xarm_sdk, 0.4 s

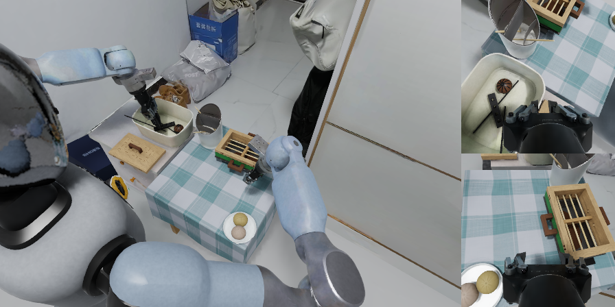R 523 -135 125, 18 41 -89, 98 -15 13, 67. L 526 297 157, 4 -29 -95, -87 -49 11, 21. Camera -26 -387 1001, 53 33 -78, 52 -86 0
right.set_servo_cartesian([523.3, -134.6, 124.8, 171.7, -25.3, 84.7])
right.set_gripper_position(555)
left.set_servo_cartesian([526.2, 297.1, 156.9, 173.3, -16.0, -58.7])
left.set_gripper_position(171)

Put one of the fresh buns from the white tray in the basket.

right.set_servo_cartesian([475.1, -149.6, 111.8, 174.5, -29.8, 66.9])
right.set_gripper_position(550)
left.set_servo_cartesian([535.3, 358.4, 151.6, 174.3, -11.5, -55.0])
left.set_gripper_position(174)
